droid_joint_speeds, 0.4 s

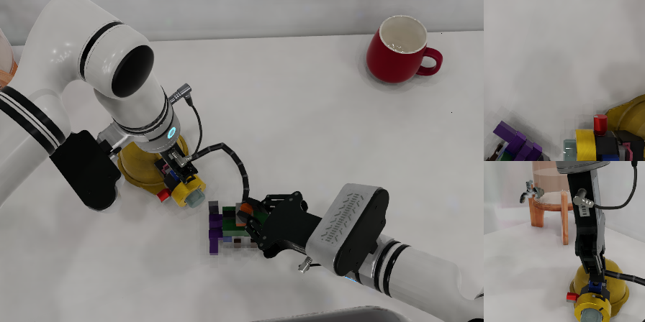R joints 1 101 -135 -98 41 15 -17, 337 -21 108, 57 64 -51, 75 -67 -1, 15. L joints -67 -107 113 55 -52 -82 193, 419 70 106, 14 -10 -98, 84 54 6, 15. Camera 98 21 775, 43 -5 -90, -12 -99 0

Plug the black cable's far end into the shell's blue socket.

[0.00, 0.00, 0.00, 0.00, 0.00, 0.00, 0.00, 1.00, 0.05, 0.00, 0.01, 0.03, 0.02, 0.04, -0.01, 1.00]
